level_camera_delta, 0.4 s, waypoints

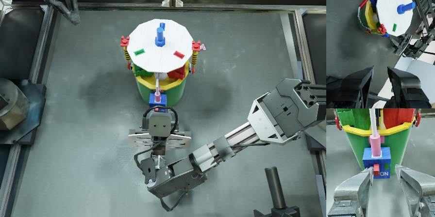R -10 740 354, 4 26 96, 100 1 -4, 34. L -201 527 479, 44 82 -37, 52 -57 -64, 26. Camera 836, -1 90 44, 100 1 0

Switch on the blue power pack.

R510500495500499500501 L500500500500500500501
